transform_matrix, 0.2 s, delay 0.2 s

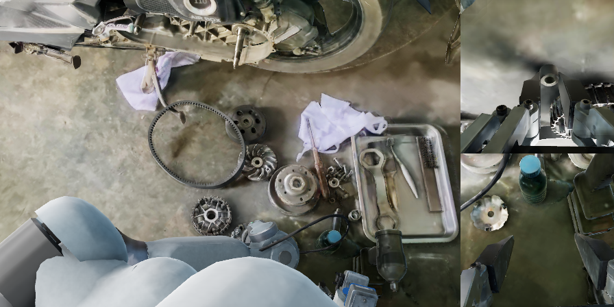R 290 -54 175, 41 22 -88, 47 -88 0, 60. L 270 196 13, 14 38 -91, -94 34 0, 17. Camera 74 48 1208, 25 24 -94, 69 -73 0
right matrix: 0.779 0.473 0.413 0.290 0.418 -0.881 0.221 -0.054 0.468 0.001 -0.884 0.175; gripper: 0.060
left matrix: -0.312 -0.940 0.135 0.270 -0.858 0.340 0.384 0.196 -0.407 0.004 -0.913 0.013; gripper: 0.017

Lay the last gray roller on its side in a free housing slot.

right matrix: 0.778 0.473 0.413 0.290 0.418 -0.881 0.221 -0.054 0.469 0.000 -0.883 0.175
left matrix: -0.294 -0.946 0.136 0.273 -0.871 0.323 0.369 0.196 -0.393 -0.010 -0.919 0.019; gripper: 0.000
